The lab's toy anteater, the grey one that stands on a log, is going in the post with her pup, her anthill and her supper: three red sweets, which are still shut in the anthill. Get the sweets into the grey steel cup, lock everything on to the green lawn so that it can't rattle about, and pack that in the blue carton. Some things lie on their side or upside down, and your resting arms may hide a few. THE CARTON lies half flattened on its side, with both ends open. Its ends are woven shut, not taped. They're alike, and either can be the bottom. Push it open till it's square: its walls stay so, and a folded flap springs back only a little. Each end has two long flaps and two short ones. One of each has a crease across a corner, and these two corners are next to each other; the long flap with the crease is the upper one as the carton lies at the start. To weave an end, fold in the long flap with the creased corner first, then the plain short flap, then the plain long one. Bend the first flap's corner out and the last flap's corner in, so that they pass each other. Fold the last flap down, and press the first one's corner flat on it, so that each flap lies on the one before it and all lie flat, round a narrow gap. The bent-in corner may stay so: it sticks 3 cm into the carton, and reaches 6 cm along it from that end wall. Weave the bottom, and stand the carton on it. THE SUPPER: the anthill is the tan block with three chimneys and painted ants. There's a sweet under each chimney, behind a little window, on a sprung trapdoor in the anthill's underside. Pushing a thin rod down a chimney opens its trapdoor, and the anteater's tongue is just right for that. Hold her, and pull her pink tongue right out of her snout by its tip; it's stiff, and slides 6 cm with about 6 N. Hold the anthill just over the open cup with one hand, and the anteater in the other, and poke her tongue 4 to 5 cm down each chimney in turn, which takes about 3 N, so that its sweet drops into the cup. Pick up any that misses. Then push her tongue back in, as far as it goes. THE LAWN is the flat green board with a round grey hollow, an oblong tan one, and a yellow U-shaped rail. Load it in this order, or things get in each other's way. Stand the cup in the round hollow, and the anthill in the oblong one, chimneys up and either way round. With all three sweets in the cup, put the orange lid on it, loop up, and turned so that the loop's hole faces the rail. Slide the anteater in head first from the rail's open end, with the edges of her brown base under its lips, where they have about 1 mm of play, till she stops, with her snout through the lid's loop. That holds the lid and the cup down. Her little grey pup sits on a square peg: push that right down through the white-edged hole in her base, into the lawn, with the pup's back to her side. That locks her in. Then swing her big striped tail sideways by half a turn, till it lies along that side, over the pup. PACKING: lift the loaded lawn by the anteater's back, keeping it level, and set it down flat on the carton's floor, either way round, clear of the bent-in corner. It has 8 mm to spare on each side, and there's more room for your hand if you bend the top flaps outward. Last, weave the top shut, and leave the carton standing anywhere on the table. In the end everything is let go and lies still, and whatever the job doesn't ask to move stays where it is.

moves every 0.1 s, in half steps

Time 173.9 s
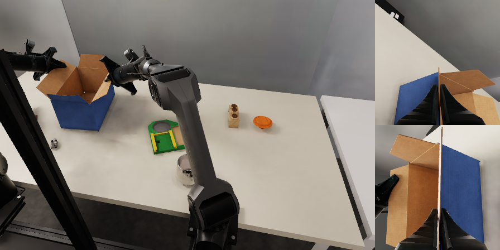C540 R428624463429549550555583497003 L381621487554544572567426496003

R493508489
R494508491
R494508491
R494508491
R494508491
R494508491
R494508491
R497506495
R497506495
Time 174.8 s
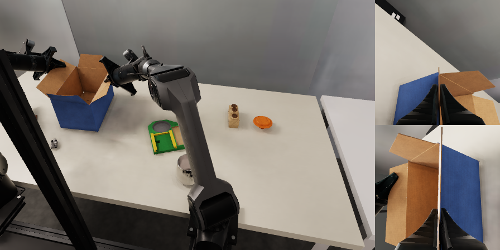C540 R427624463429550549556583497003 L380621487553544572567426496002

R497506497
R497506497
R497506497
R497506497
R497506497
R497506497
R497504497
R497506497
R497506497
R499506502 L500502492
R500504508 L499500486
R500504508 L499502488
R501504514 L500502484
R500504518 L504500481
R502504518 L506500482
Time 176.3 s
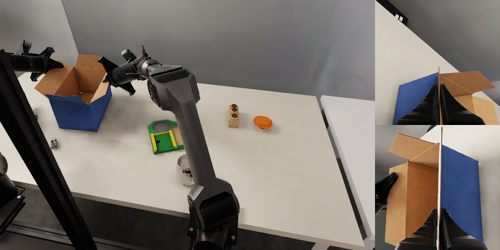C540 R426624463427550547556583498003 L378621486551544573566425498002

R504504516 L511502485
R507506513 L513502487500506500498
R507506513 L514502489500508500498
R507506513 L514502489500508500498
R507506513 L516502488500508500498
R507506513 L516502488500508500498
R507506513 L516502488500508500498
R507506513 L516502488500508500498
R507506513 L516502488500508500498
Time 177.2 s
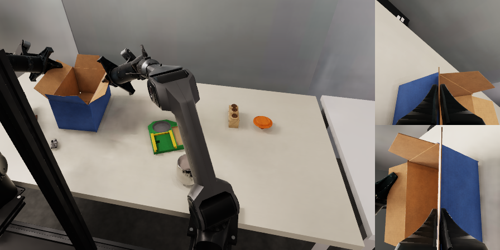C540 R425624463427550547556583499003 L378620486551544574566425499003

R507504513 L516502488500508500498
R509504510 L516502490500508500498
R511504510 L514502490500508500498
R511504510 L514502490500508500498
R511504510 L517502492500508500498
R511504510 L517502492500508500498
R510504514 L515502486500508500498
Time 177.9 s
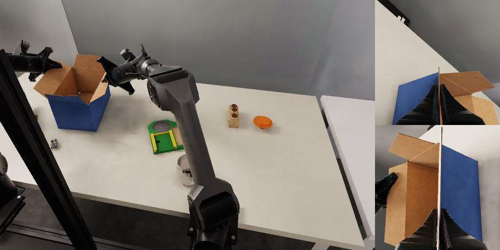C540 R425624463427550546556583499003 L377620486551544574566425499003

R510504518 L514502482500506500498
R510504516 L517502484500508500498
R511504514 L518502488500508500498
R511504514500506502498 L518502490500508500498
R511504514500506502498 L518502490500508500498
